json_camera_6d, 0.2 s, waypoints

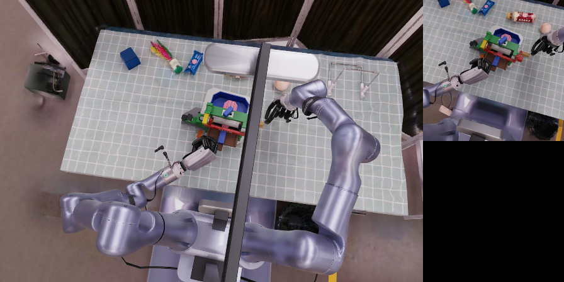R 204 -78 1089, -78 47 41, 16 -47 86, 35, tips -29 93 114, -47 121 138, -41 79 80, -55 82 68, -71 77 58. L -17 -18 1036, 20 -69 69, 95 -4 -31, 5, tips 7 103 112, 29 106 142, 33 77 94, 46 80 80, 63 78 73. Camera 1177, 0 -28 -96
{"right": {"position": [0.204, -0.078, 1.089], "rotation": [-0.598, -0.745, -0.295, 0.164, -0.475, 0.865], "gripper": 0.035, "thumb": [-0.029, 0.093, 0.114], "index": [-0.047, 0.121, 0.138], "middle": [-0.041, 0.079, 0.080], "ring": [-0.055, 0.082, 0.068], "little": [-0.071, 0.077, 0.058]}, "left": {"position": [-0.017, -0.018, 1.036], "rotation": [-0.245, -0.720, -0.650, 0.948, -0.039, -0.314], "gripper": 0.005, "thumb": [0.007, 0.103, 0.112], "index": [0.029, 0.106, 0.142], "middle": [0.033, 0.077, 0.094], "ring": [0.046, 0.080, 0.080], "little": [0.063, 0.078, 0.073]}}

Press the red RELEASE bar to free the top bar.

{"right": {"position": [0.214, -0.080, 1.041], "rotation": [-0.684, -0.668, -0.294, 0.206, -0.564, 0.800], "gripper": 0.042, "thumb": [-0.029, 0.093, 0.113], "index": [-0.047, 0.120, 0.138], "middle": [-0.041, 0.079, 0.080], "ring": [-0.055, 0.082, 0.068], "little": [-0.071, 0.077, 0.058]}, "left": {"position": [-0.005, -0.040, 1.043], "rotation": [-0.246, -0.722, -0.647, 0.947, -0.038, -0.318], "gripper": 0.004, "thumb": [0.007, 0.103, 0.112], "index": [0.029, 0.106, 0.142], "middle": [0.033, 0.077, 0.094], "ring": [0.046, 0.080, 0.080], "little": [0.063, 0.078, 0.073]}}
